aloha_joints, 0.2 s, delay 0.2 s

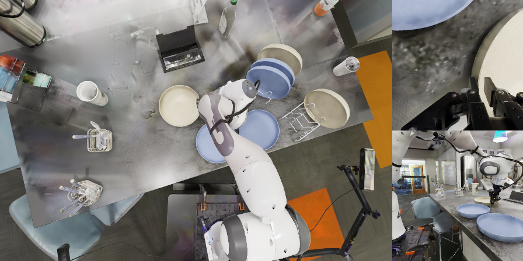R joints -2 32 7 -100 29 131 -17, 663 130 39, 0 42 -91, -1 91 42, 16. Camera 450 206 988, 10 -6 -99, 2 -100 6
[-0.028, 0.555, 0.117, -1.753, 0.498, 2.291, -0.293, 0.18]

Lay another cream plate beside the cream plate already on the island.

[-0.041, 0.493, 0.098, -1.757, 0.465, 2.224, -0.275, 0.31]
